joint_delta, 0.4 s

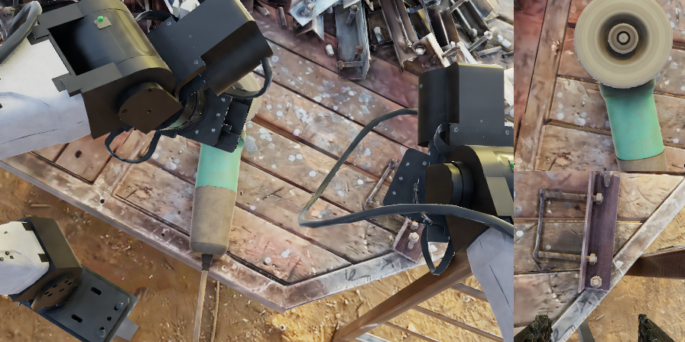R joints 30 81 71 -62 22 23, 291 -135 188, 43 -18 -89, 0 -98 20, 47. L joints -27 65 59 -62 -19 -35, 246 169 189, 47 14 -87, 21 -98 -4, 94. Camera 0 0 701, 38 11 -92, 49 -87 10

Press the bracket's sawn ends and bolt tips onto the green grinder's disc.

R492609513566522518499 L402534437565406326500
